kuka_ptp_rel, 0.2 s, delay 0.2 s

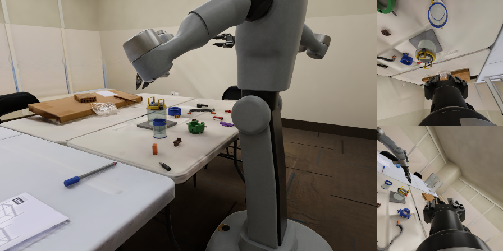R joints -115 34 89 102 41 29 -54, 405 -432 434, 77 63 -3, 46 -52 72, 46. L joints 27 -38 29 -120 92 -36 49, 547 85 207, 72 -29 -64, 40 92 3, 30. Camera -246 975 371, 49 -82 -29, -86 -51 0

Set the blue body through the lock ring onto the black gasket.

R: PTP_REL {A1 0.50, A2 0.23, A3 -0.87, A4 1.09, A5 -1.85, A6 0.81, A7 1.56}
R: GRIP(46.1)
L: PTP_REL {A1 -3.08, A2 -0.95, A3 3.16, A4 0.82, A5 -2.33, A6 0.56, A7 1.27}
L: GRIP(30.4)
